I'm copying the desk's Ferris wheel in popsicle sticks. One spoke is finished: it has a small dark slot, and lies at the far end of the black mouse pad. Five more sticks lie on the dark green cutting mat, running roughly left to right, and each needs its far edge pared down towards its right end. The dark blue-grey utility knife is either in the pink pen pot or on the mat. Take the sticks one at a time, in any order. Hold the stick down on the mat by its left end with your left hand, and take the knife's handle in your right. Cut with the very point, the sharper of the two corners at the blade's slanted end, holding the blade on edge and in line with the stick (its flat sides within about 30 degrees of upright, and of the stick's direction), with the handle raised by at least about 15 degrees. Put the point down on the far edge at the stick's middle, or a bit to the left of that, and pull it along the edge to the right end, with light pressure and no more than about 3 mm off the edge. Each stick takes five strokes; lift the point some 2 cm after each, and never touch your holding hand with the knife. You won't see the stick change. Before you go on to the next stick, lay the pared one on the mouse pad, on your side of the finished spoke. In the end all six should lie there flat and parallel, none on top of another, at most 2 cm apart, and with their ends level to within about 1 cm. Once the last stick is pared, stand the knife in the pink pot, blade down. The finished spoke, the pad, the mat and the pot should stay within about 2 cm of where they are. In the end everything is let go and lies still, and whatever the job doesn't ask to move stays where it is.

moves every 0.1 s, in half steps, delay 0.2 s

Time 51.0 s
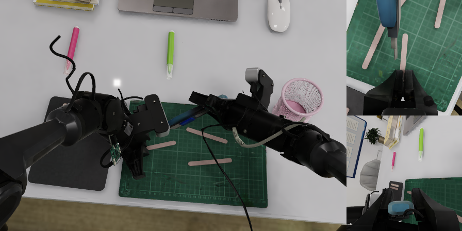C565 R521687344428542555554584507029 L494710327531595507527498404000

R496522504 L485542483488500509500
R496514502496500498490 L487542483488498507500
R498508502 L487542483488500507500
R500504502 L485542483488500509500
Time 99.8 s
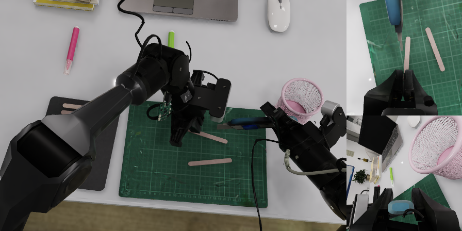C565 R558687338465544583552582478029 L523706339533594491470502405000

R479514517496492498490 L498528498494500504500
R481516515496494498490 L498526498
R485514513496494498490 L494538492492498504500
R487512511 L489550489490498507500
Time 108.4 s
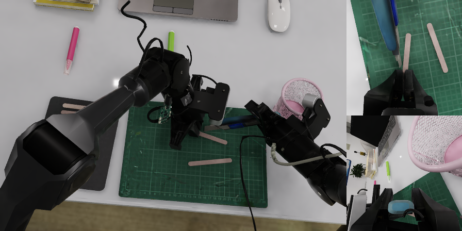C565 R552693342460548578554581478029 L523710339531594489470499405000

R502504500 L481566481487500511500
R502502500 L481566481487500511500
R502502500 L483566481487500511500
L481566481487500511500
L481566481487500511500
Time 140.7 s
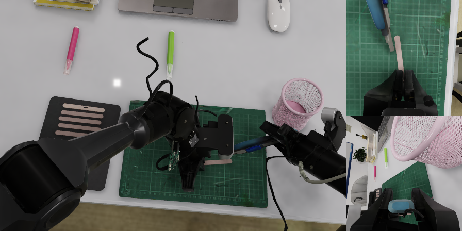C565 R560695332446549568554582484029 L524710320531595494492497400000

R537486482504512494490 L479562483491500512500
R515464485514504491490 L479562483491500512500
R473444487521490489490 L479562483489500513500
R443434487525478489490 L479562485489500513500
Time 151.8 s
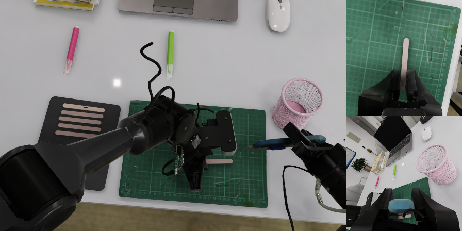C565 R564673323463535586573568504029 L524707321533594502506500400008

R492422504523508443490 L371474521500508498493
R497416518515512439490 L367484521500508498493
R504416546497514440490 L369490519498508498493
R509424560481516445490 L371492515498510500493
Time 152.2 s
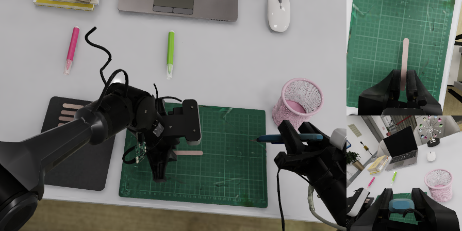C565 R560661321472529592591540515029 L506702324533594501502500400008

R508452546480512461490 L414492506498508498493
R509470554466506466490 L414494504496508498493
R512474570456506466490 L400496505494508498493
R519474591446500467490 L378500506494508500493
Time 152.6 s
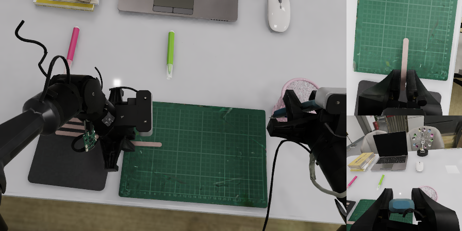C565 R561650330488541590599515507029 L487701328533594501498502400008

R529478597442498471490 L372502507494508500493
R541492592445492479490 L390510502494508498493
R548502584449488487490 L408518499492508498493
R549510566464490492490 L432524493492506498493
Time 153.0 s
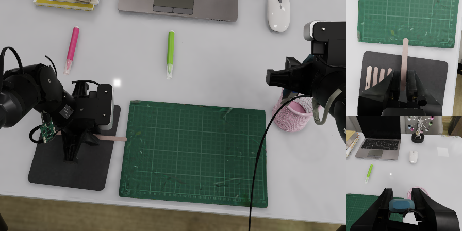C565 R563649346496568573600503503029 L468702331533594500495502400008

R545514550474494495490 L449528491490504497493
R534512530484498497490 L467526486490504497493
R525506517490500497490 L481520485490502497493
R516494505 L491512484492500496493
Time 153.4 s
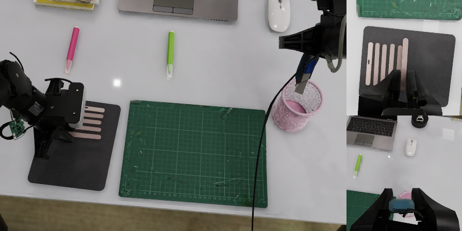C565 R570655359495583555600501507029 L456704333533595500492502400008

R512484497498502496490 L497508486492500496493
R508474492 L501508488492498496493
R505468488 L501506488492498496493
R505466486 L501506488492498496493
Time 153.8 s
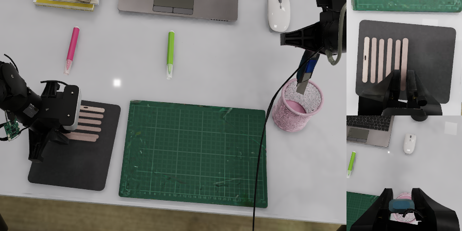C565 R572661363495586551600502507029 L454706332532595499491502400008

R507464484 L501506488492498496493
R507464484 L501506488492498496493
R507464484 L501504490494500496493
R505468486 L501502490
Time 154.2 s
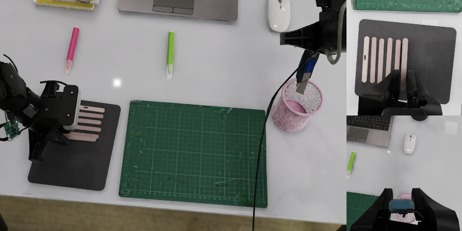C565 R572661363495586550600502507029 L454706332533594498492501400008

R506474492 L502500494
R504484496 L502500496
R502494498
hold
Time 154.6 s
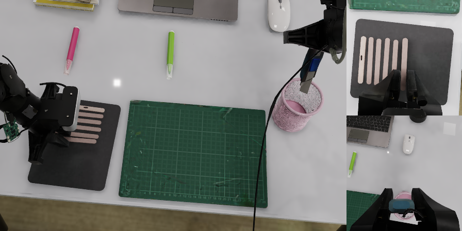C565 R572657362496586551600501507029 L454706331534594496492499400008

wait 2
R500508500 L502504502
R498514500 L502508504500502500493
R500530500 L502514506
R500546500 L502518508502504500493
R500560498 L502514508
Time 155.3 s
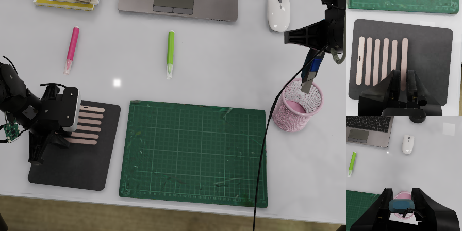C565 R573657361496586551600500507029 L455707331534594495492498400008

R502564498 L501510510
R502568498 L499506510
R504570496 L498504508
R504568496 L498502506
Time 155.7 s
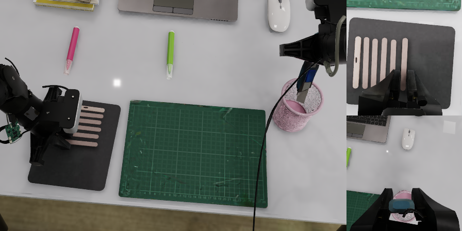C565 R573666360496586551600500506029 L455709331535594494490497401008

R504566496 L500500506
R504556498 L500500506
R502548498 L498500508
R502540498 L498500506
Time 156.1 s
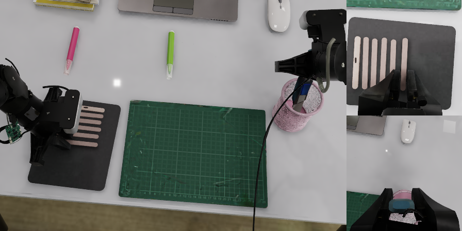C565 R574676359497586551600500506029 L455710331535594494490498401008

R500536498 L500500504
R500530498
R500526500
R500522500
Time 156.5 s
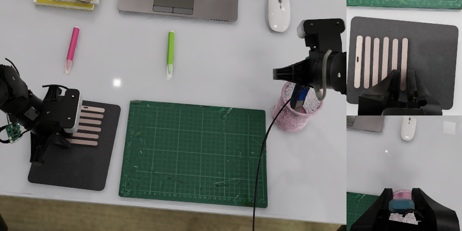C565 R574680358497585552600500507029 L455710332534594496490499400008

R500520500
R500520498
R500520498
R500520500
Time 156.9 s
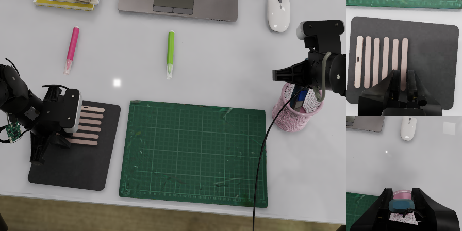C565 R574681358497585553600500507029 L455710332534594496490499400008

R500516500
R500510500
R500506500
hold
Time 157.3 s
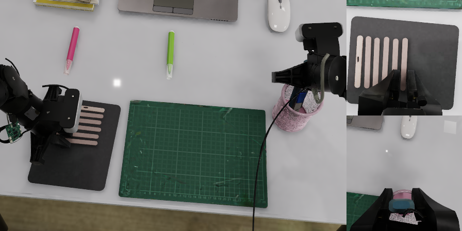C565 R574683358496586552600500507029 L455710332534594496490499400008

hold
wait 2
R500500498500500500514 L500500500500500500514
R500500500500500500509 L500500500500500500510
R500500500500500500507 L500500500500500500506
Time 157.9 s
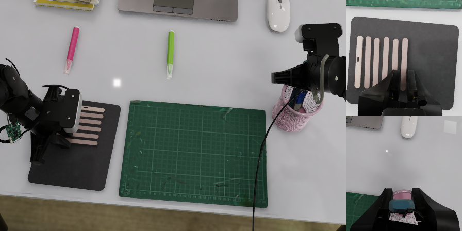C565 R574684358496586552600500507030 L455710332534594496490499400009

hold
hold
hold
R500500498500500500512
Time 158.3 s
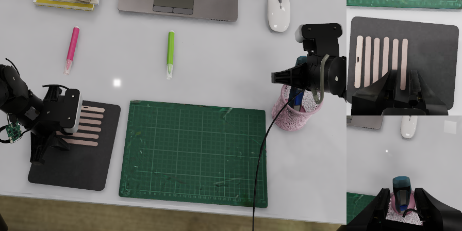C565 R574684358496585552600500507038 L455710332534594496490499400018

R500500498500500500512
R500500498500500500506
hold
hold
